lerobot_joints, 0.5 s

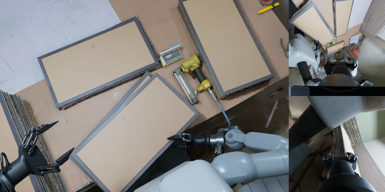R joints 2 -23 -101 133 -46 24 24, 185 -125 56, 41 84 -35, 48 13 87, 89. L joints 44 51 -37 -86 76 6 -86, 335 189 643, 27 -81 -52, 87 -2 49, 89. Camera 178 29 1363, 21 -11 -97, -47 -88 0
{"right_j1.pos": 2.3, "right_j2.pos": -23.0, "right_j3.pos": -101.2, "right_j4.pos": 133.3, "right_j5.pos": -46.0, "right_j6.pos": 23.7, "right_j7.pos": 23.9, "right_grip.pos": 100, "left_j1.pos": 44.4, "left_j2.pos": 51.5, "left_j3.pos": -37.0, "left_j4.pos": -85.5, "left_j5.pos": 75.5, "left_j6.pos": 5.9, "left_j7.pos": -86.4, "left_grip.pos": 100}

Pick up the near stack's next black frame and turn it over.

{"right_j1.pos": 0.3, "right_j2.pos": -26.3, "right_j3.pos": -101.9, "right_j4.pos": 131.4, "right_j5.pos": -50.4, "right_j6.pos": 25.9, "right_j7.pos": 26.1, "right_grip.pos": 100, "left_j1.pos": 44.4, "left_j2.pos": 51.5, "left_j3.pos": -37.0, "left_j4.pos": -85.5, "left_j5.pos": 75.5, "left_j6.pos": 5.9, "left_j7.pos": -86.4, "left_grip.pos": 100}
